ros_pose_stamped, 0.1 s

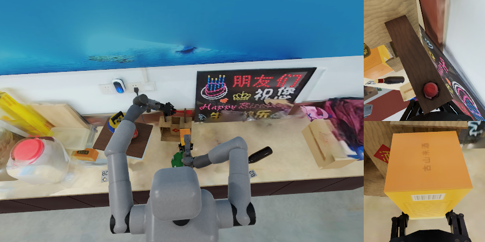R 504 -47 61, 83 1 -56, 1 -100 0, 62. L 637 17 275, 18 -71 -68, 93 -11 36, 13. Camera -85 -13 1249, 55 -1 -83, -5 -100 -2
right_pose: {position: {x: 0.5040, y: -0.0475, z: 0.0606}, orientation: {x: -0.885, y: -0.006, z: -0.466, w: 0.004}}
right_gripper: {position: 0.0619}
left_pose: {position: {x: 0.6368, y: 0.0168, z: 0.2746}, orientation: {x: 0.726, y: 0.559, z: -0.159, w: 0.368}}
left_gripper: {position: 0.0135}

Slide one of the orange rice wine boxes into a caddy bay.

right_pose: {position: {x: 0.5160, y: -0.0501, z: 0.0602}, orientation: {x: -0.884, y: -0.003, z: -0.467, w: 0.002}}
right_gripper: {position: 0.0214}
left_pose: {position: {x: 0.6348, y: 0.0178, z: 0.2697}, orientation: {x: 0.728, y: 0.561, z: -0.159, w: 0.360}}
left_gripper: {position: 0.0000}
